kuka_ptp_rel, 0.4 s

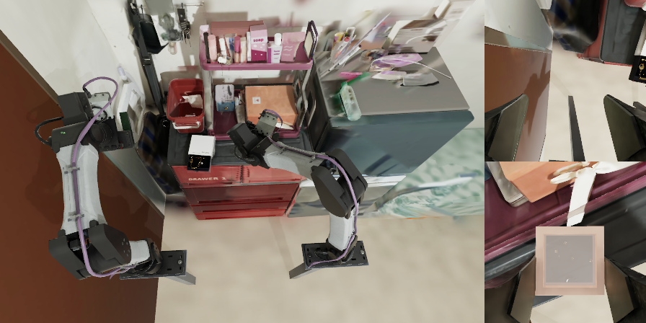R joints 43 111 75 -18 47 55, 404 -68 84, 79 -27 -55, -40 -90 -15, 70. L joints 16 79 82 -54 7 9, 327 380 234, 63 6 -78, 9 -100 0, 86. Camera -122 24 923, 47 -3 -88, -5 -100 1

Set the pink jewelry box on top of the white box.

R: PTP_REL {A1 2.97, A2 4.84, A3 7.49, A4 -0.72, A5 -2.07, A6 -4.74}
R: GRIP(55.7)
L: GRIP(86.6)
